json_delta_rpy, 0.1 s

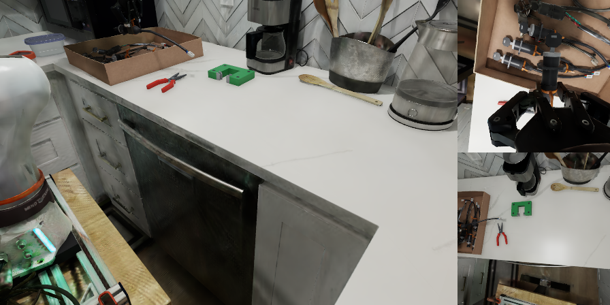R 522 457 151, 8 0 -100, 92 39 7, 32. Camera 37 -607 392, 54 61 -58, 75 -67 -2

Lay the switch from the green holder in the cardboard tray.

{"arm": {"position": {"x": -2.8, "y": 9.5, "z": -0.2}, "rotation": {"roll": 0.2, "pitch": -0.5, "yaw": 4.1}, "grip": 0.00}}
